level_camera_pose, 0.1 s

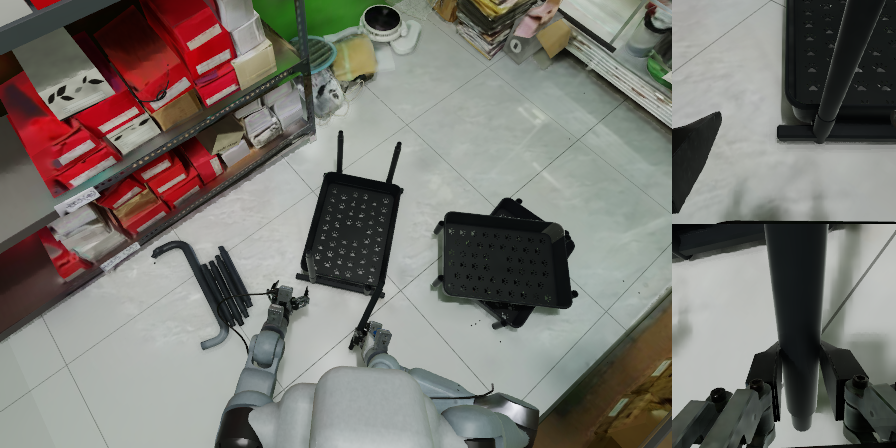R 97 1444 203, -17 85 50, 94 29 -17, 24. L -139 1342 348, 16 58 80, 98 0 -20, 101. Camera 1573, 1 92 39, 100 -1 0
R524861301483585550594529483024 L465836337516558580598500480101

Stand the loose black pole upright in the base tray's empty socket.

R526857308480578559596527496000
